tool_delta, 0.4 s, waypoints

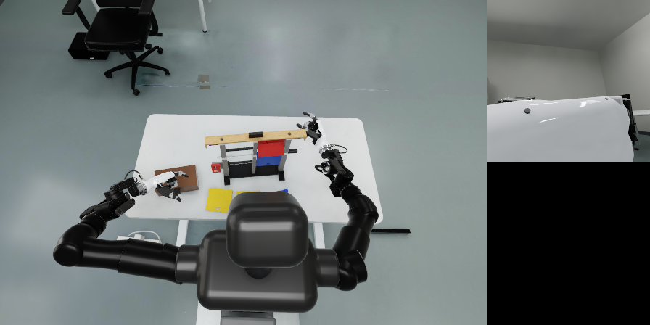R 247 934 713, -72 -51 47, 47 15 87, 72, tips -51 90 195, -52 192 181, -64 128 153, -84 130 144, -104 131 134. L -249 997 413, 90 38 -20, 17 11 98, 86, tips 38 97 194, 36 203 184, 56 130 159, 76 134 150, 96 137 141. Camera 1190, -1 88 47, 100 1 0

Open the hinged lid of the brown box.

R523495511506488496478t499510501i498493503 L511498501493492490489t500505500i502497503
